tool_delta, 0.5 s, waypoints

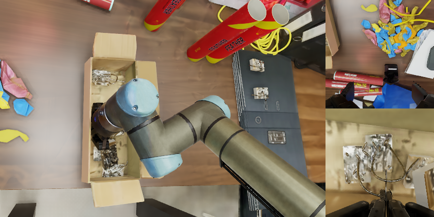R 113 804 68, -14 98 -15, 13 -13 -98, 3. L -142 412 103, -1 87 48, -100 0 -1, 88. Camera 849, 37 91 17, 93 -38 0

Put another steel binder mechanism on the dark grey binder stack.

R499505465500500500497
